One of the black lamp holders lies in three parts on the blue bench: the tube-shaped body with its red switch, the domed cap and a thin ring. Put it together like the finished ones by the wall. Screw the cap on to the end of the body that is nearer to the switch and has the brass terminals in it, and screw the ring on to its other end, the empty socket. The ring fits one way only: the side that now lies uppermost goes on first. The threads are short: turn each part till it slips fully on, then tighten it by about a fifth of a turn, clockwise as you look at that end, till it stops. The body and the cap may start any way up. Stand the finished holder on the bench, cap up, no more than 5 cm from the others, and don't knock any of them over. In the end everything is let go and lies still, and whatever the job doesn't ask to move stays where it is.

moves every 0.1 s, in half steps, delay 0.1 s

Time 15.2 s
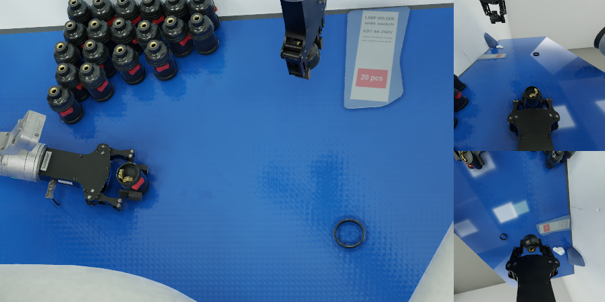C561 R489673370500600500537500593039e538579314 L425712348594531485484501401035e358633309

hold
hold
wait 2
R498502498506498502490 L504480502502498500490
R496504496510498503490 L508460503504496500490
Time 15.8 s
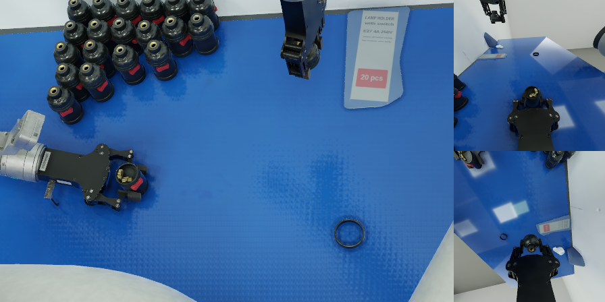C561 R489673370500600501536499593039e539580314 L425712348594531485484500401035e357632309

R493508491513496507490 L528452518512490497490
R491512491515496507490 L549460530518482497490
R493510489510498505490e519498486 L544472519514486497490
R493510487510498505490e517492487 L544480519514488497490
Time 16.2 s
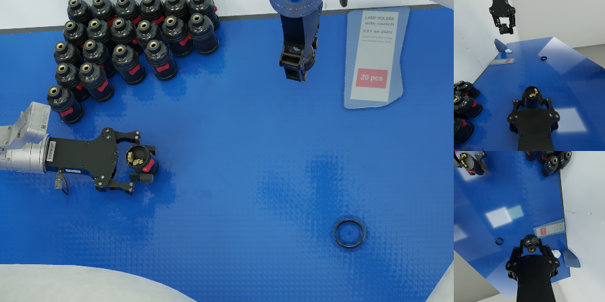C561 R487674370497599511534491593039e544583311 L432705353595531497494509401035e351625309

R496506494516496503490 L555486530518484497490
R495508492512496503490 L548486522514488497490e498508494
R493510489510496505490 L550488520514486497490e501512492
R489512491515496507490 L557486536518480497490
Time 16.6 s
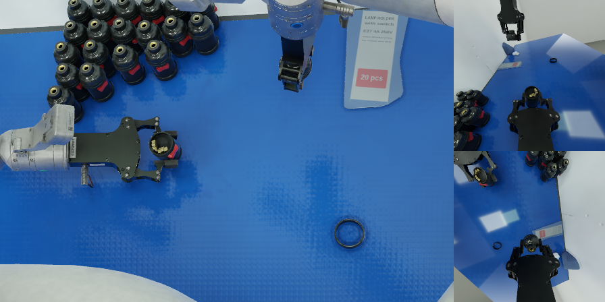C561 R486676369494598521532482593039e548583309 L441703358595530510504520402035e350625308

R491510491510498505490e513496489 L550488524514486497490
R493512489510498505490e509492491 L554486526514486497490
R494506496518496503490 L561490533518482499490
R493510491512496503490 L556488522514486497490
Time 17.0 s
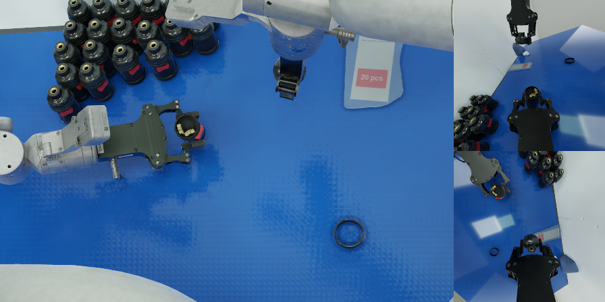C561 R484677368490594531531473591039e551584306 L450702365592528526517532407035e352627309

R493514487510496503490 L556488522514486497490
R491514493516496505490 L561490533518482499490
R491512491510496505490 L556488522514486499490e526528498
R493514491510498503490e504502496 L552488518514486499490e524528494
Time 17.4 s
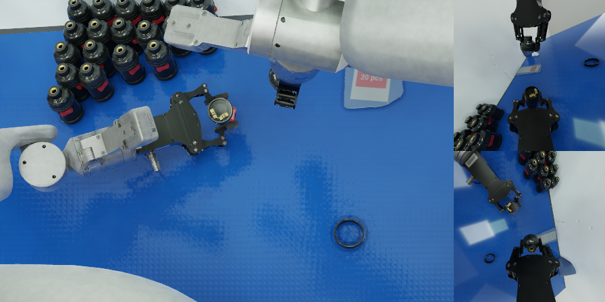C561 R482680367487590540529465589039e554587304 L461701370589524539527542413035e358631310

R492512497514498503490e502502498 L548488524514484499490
R493514493510496501490 L554486518512486499490
R496510494506498502490 L531488514508490499490
R498512496504498502490 L527486508506494500490
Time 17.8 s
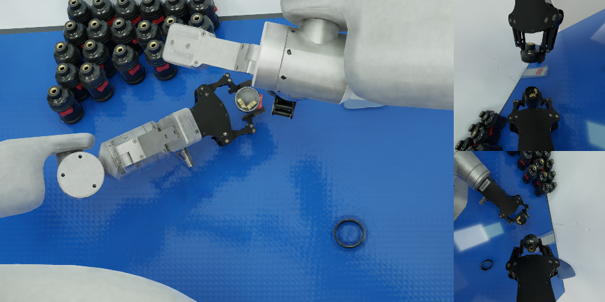C561 R481681367484587547528458586039e555588303 L469701374584521550535549420035e362635310

R496512498506498502490 L525486510508492499490
R498512498506500502490 L529484508508492499490
R496510496504498502490 L523488506506494500490
R498508496 L518486505504496498490
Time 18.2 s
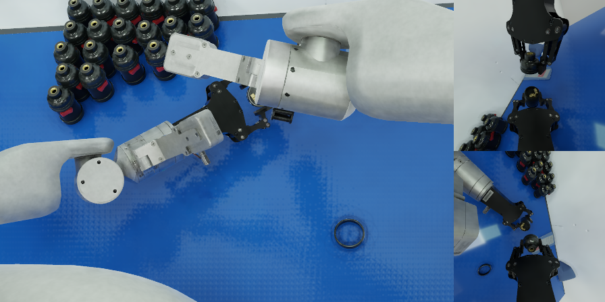C561 R480683367483584551528454584039e555590303 L473700375581520555538553425035e366637310

R498508496502500500490 L514488505504496500490
R498506498504500500490 L515488507504496500490
R496508496504498502490 L517486507504496498490
R496506498 L517488507504496500490
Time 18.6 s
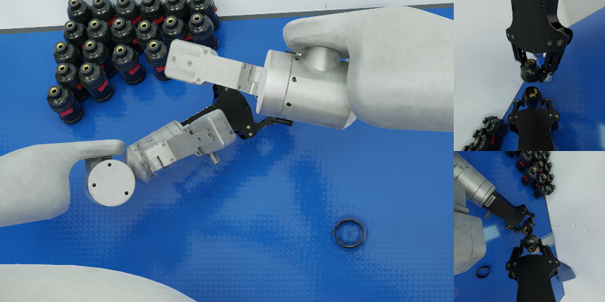C561 R479684368483583554528452583039e555591303 L476698376579518558541556428035e368638310

R500506496 L510492505
L504490504e499508492
L502490504e497508492
L500494502
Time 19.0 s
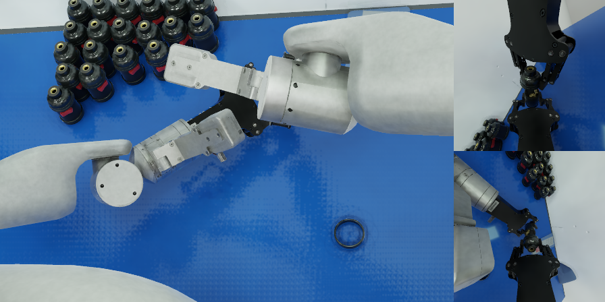C561 R479685367482582554528452583039e555592303 L478698376578518559541557429035e369639310

L500494502
L500494504
L498496504
L500496502
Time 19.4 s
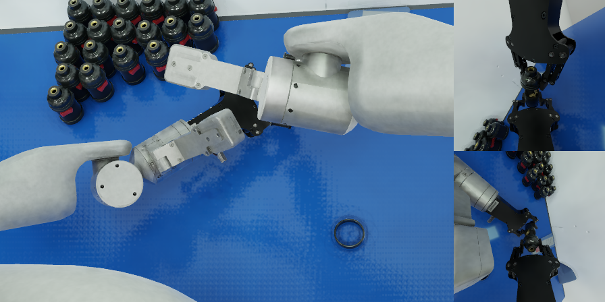C561 R479685367482582554528452583039e555592303 L478697376578518560541557429035e368639310

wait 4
R498504504
R497508508
R498508506
R496510506
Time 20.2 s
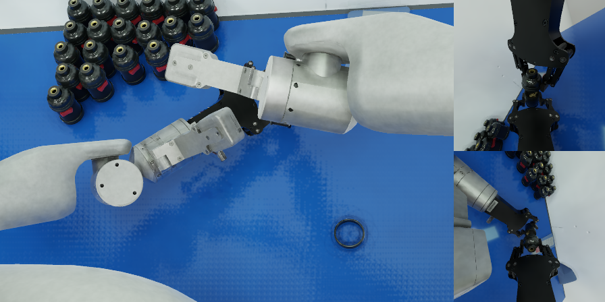C561 R479686368482582554528451583039e555593303 L478697377578518560542557429035e368639310

R497512508
R496510506
R496510504
R496512506
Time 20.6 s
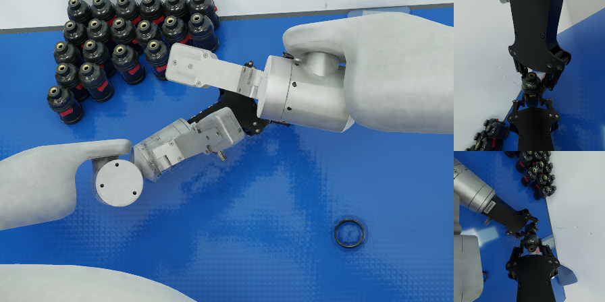C561 R479687369482582554528451583039e554593304 L478697377578518560542557429035e368639310

R498510506
R498512506
R496512506
R496510504
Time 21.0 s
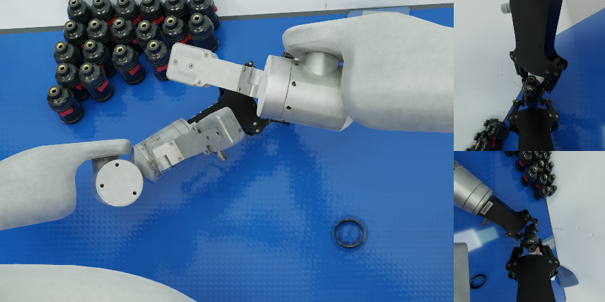C561 R478689371482582554528451583039e553594305 L478697377578518560542557429035e368639310

R496510504
R496512506
R496512504
R496512506
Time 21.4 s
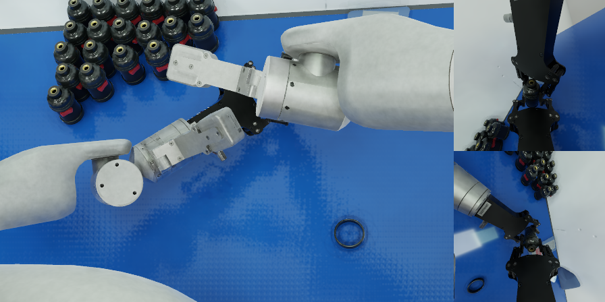C561 R478691372482582554528451583039e552595306 L478697377578518560542557429035e368639310

R496512506
R498510506
R500500500 L504498498
R500500500 L506496498
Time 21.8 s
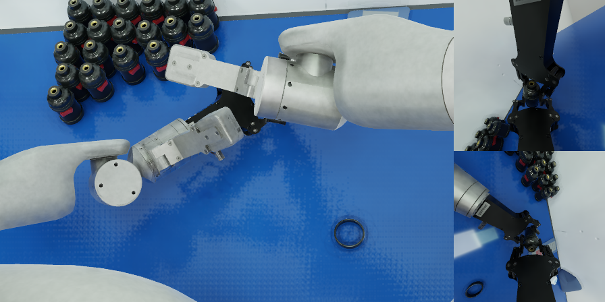C561 R477692373481582554528452583039e551596307 L477698377578518560542557429035e368639310

L506496498
L504496498
L504498498
R500502500494530521490 L504498498
R500502502487558539490 L504498498
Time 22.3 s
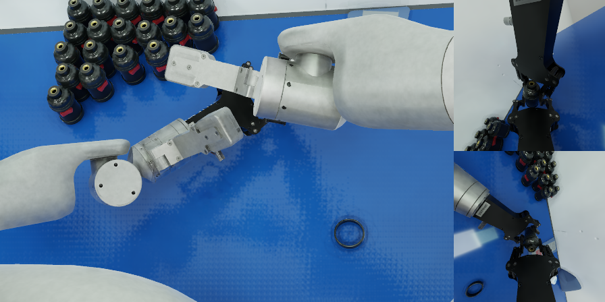C561 R477692373482582554532453582039e551597307 L477698377578518560542557429035e368639310

R500506502484568545490
R500508502484568545490
R500508504486570545490 L504500496
R502506502486570545490 L504500496
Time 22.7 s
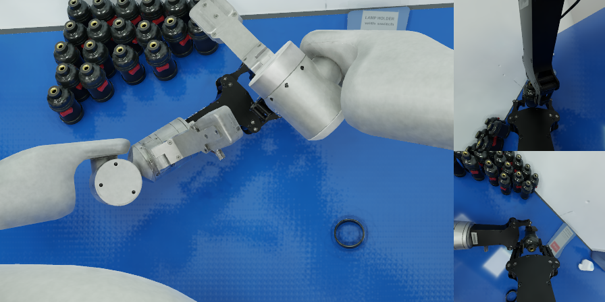C561 R476693372481582554578480559039e554608302 L477697377578518561542557429035e368639310

R502506504484568545490 L502502496
R504506506484568545490
R505506508486570545490
R508502505485570543490 L502500496
